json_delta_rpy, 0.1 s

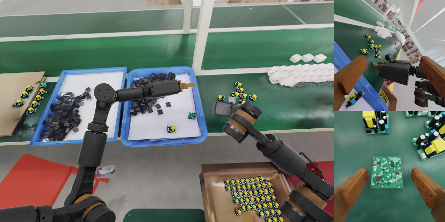R 585 -258 26, 56 -13 -82, -21 -98 2, 48. L 593 -76 175, 28 -96 -10, -57 -25 78, 59. Base. Head 0 55. Camera 190 -2 596, 57 0 -82, 0 -100 0

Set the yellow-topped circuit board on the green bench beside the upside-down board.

{"right": {"position": {"x": -2.5, "y": -0.8, "z": 12.3}}, "left": {"position": {"x": -3.7, "y": 3.8, "z": 8.0}, "grip": 0.80}}
